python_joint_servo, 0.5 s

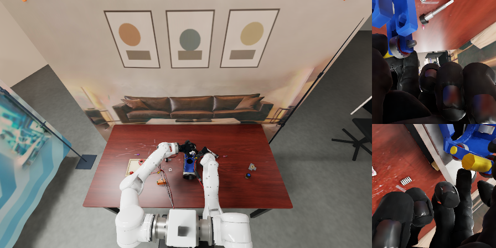R joints -79 -101 84 -106 -87 42 63, 496 -66 201, 12 88 -45, -53 44 72, 24, tips -52 -138 167, -25 -166 160, -30 -151 102, -14 -149 95, -3 -130 70. L joints 42 -66 -34 -67 53 -40 4, 512 -52 199, -25 -50 -83, 63 -74 25, 29, tips -27 135 201, -10 164 190, -1 133 118, 2 131 100, 14 126 83. Camera -71 -30 1282, 63 4 -77, 4 -100 -2
right.servo_j([-1.383, -1.761, 1.467, -1.845, -1.523, 0.736, 1.101])
right.gripper.move(0.024)
right.move_thumb(-0.052, -0.138, 0.167)
right.move_index(-0.025, -0.166, 0.160)
right.move_middle(-0.030, -0.151, 0.102)
right.move_ring(-0.014, -0.149, 0.095)
right.move_little(-0.003, -0.130, 0.070)
left.servo_j([0.732, -1.155, -0.589, -1.172, 0.929, -0.689, 0.070])
left.gripper.move(0.029)
left.move_thumb(-0.027, 0.135, 0.201)
left.move_index(-0.010, 0.164, 0.190)
left.move_middle(-0.001, 0.133, 0.118)
left.move_ring(0.002, 0.131, 0.100)
left.move_little(0.014, 0.126, 0.083)

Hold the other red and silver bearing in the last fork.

right.gripper.move(0.027)
right.move_thumb(-0.051, -0.138, 0.167)
left.servo_j([0.863, -1.266, -0.869, -1.173, 1.095, -0.816, -0.041])
left.gripper.move(0.032)
left.move_thumb(-0.026, 0.136, 0.201)
